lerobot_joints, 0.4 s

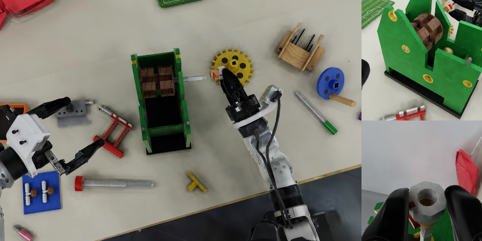R joints -24 -10 -5 12 96 14 18, 397 -130 115, 94 22 26, 27 0 -96, 25. L joints -73 86 -54 15 -76 12 -61, 341 151 229, 39 -86 -32, -91 -41 0, 81. Camera 149 32 835, 24 -7 -97, -27 -96 0
{"right_j1.pos": -24.3, "right_j2.pos": -9.5, "right_j3.pos": -5.5, "right_j4.pos": 11.7, "right_j5.pos": 96.1, "right_j6.pos": 13.7, "right_j7.pos": 17.7, "right_grip.pos": 31, "left_j1.pos": -73.0, "left_j2.pos": 86.5, "left_j3.pos": -54.3, "left_j4.pos": 15.4, "left_j5.pos": -76.3, "left_j6.pos": 11.9, "left_j7.pos": -61.1, "left_grip.pos": 99}

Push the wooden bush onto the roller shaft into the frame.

{"right_j1.pos": -23.0, "right_j2.pos": -6.7, "right_j3.pos": -4.8, "right_j4.pos": 10.7, "right_j5.pos": 94.1, "right_j6.pos": 11.0, "right_j7.pos": 18.4, "right_grip.pos": 0, "left_j1.pos": -73.0, "left_j2.pos": 86.5, "left_j3.pos": -54.3, "left_j4.pos": 15.4, "left_j5.pos": -76.3, "left_j6.pos": 11.9, "left_j7.pos": -61.1, "left_grip.pos": 100}
